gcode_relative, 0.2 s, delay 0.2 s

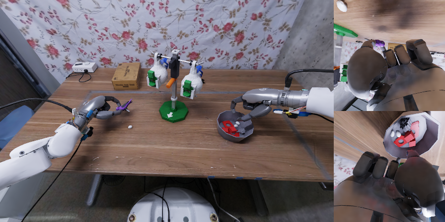R 508 -254 89, 0 32 -95, -95 -28 -9, 27, tips -40 -142 235, -39 -177 235, -13 -138 139, 5 -143 129, 24 -148 124. L 581 248 60, 39 -62 -69, 90 43 12, 17, tips -54 154 222, -53 181 224, -25 148 130, -6 152 122, 13 163 111. Camera 111 24 538, 69 1 -73, 0 -100 -1

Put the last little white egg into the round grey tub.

T1 G91 G1 X-24.4 Y44.9 Z3.4 A1.4 B1.1 C0.3 S29.8
T2 G91 G1 X-0.8 Y4.0 Z38.3 A1.4 B-5.9 C-4.8 S0.0
